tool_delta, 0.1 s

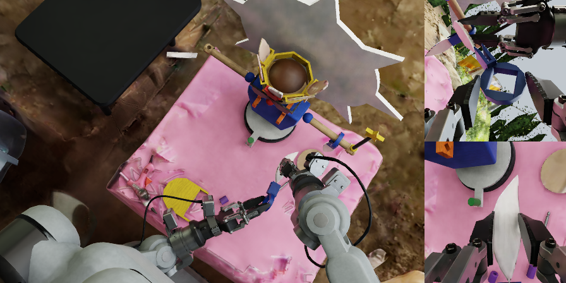R 192 1103 236, -8 86 51, 76 38 -52, 27. L 128 1094 137, 91 -14 40, 6 -89 -45, 46. Camera 1275, 0 97 26, 100 0 0

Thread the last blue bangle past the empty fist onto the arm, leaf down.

R483496496502497499473 L505493501502501500454
